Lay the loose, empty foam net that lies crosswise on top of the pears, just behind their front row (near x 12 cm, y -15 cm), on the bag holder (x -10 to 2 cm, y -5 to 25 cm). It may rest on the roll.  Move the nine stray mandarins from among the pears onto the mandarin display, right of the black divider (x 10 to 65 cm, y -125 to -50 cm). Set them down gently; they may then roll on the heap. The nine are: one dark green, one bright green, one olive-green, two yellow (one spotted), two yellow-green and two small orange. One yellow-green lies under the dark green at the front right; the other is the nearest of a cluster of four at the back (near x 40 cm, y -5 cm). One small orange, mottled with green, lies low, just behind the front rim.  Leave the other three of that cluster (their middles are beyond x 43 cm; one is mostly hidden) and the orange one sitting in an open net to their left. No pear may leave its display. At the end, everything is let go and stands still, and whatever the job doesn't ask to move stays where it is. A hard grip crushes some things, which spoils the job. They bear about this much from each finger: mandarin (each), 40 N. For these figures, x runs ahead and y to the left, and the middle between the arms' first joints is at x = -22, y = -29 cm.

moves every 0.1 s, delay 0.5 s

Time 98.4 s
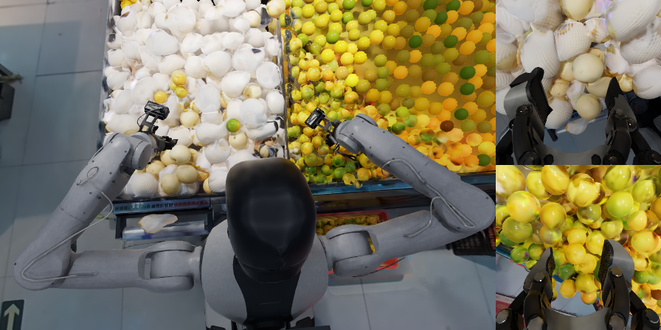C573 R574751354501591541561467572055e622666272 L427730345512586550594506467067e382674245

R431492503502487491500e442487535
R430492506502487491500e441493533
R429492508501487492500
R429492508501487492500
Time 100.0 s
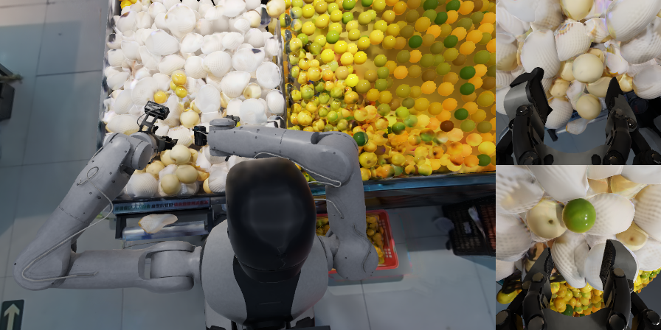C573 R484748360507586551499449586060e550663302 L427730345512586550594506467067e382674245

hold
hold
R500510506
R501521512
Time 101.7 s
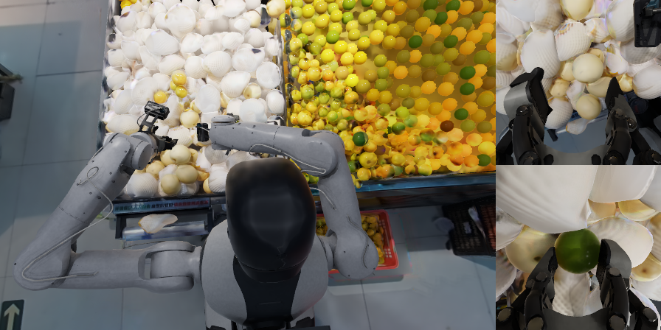C573 R484763370507586551498449586049e547676310 L427730345512586550594506467067e382674245

R498474487
R498483492
R499493498
hold
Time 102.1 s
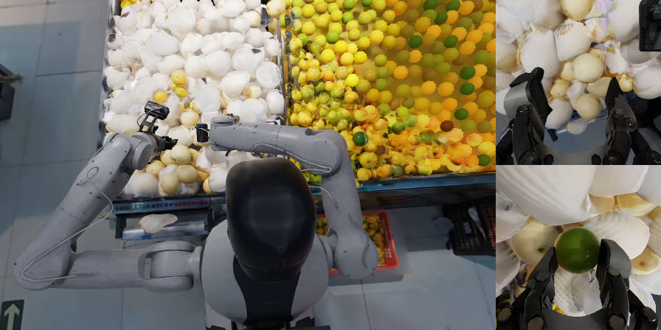C573 R484759367507586550498450586049e549675310 L427730345512586550594506467067e382674245

hold
R501493493
R502486486
R507476476
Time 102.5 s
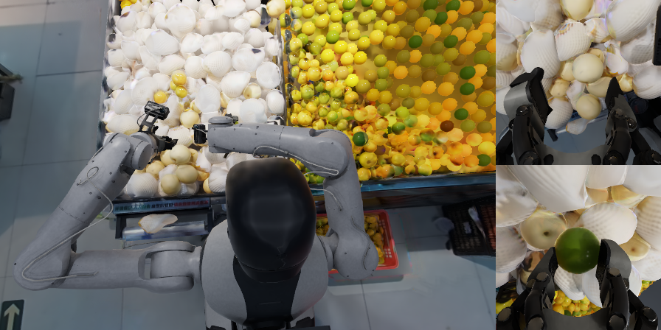C573 R483752363507586551498449586049e550671308 L427730345512586550594506467067e382674245

R514470468
R532473468500502500490
R548480470500504501490e543469477
R561493479499506501490e550475478
R566501489500507501490
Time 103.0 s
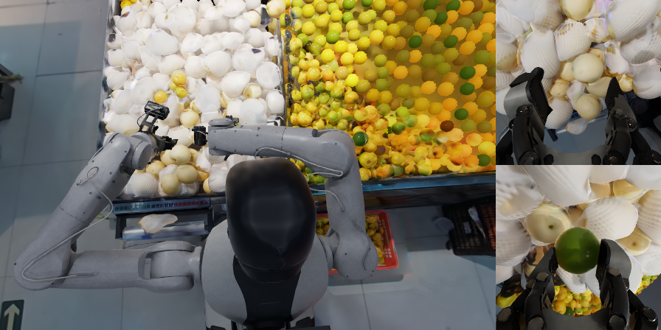C573 R484749359507586550498450586049e553668307 L427730345512586550594506467067e382674245

R568507492499508501490
R568508491499507501490
R568508493499507502490
R567507495499507502490
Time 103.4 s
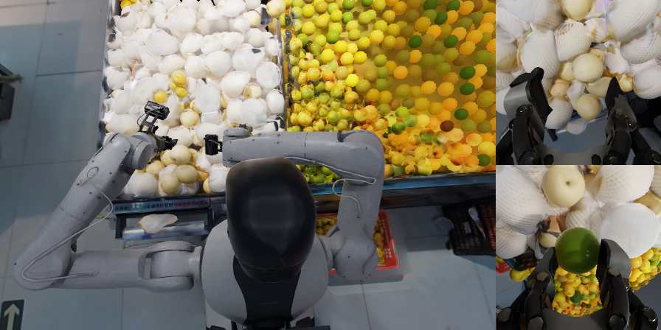C573 R499741347509587549502451587049e567658301 L427730345512586550594506467067e382674245

R567506500498507502490
R567504503498508502490
R568502509499509502490
R566501513499508502490
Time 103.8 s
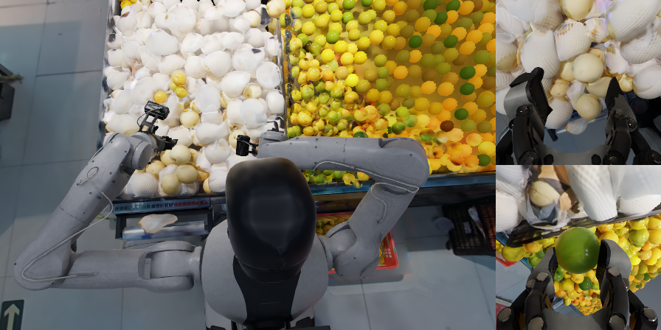C573 R526743344513587547511452587049e589656295 L427730345512586550594506467067e382674245

R565499519499508503490e532519473
R564496524499508503490e525517477
R563493529499509502490
R561494530499509502490
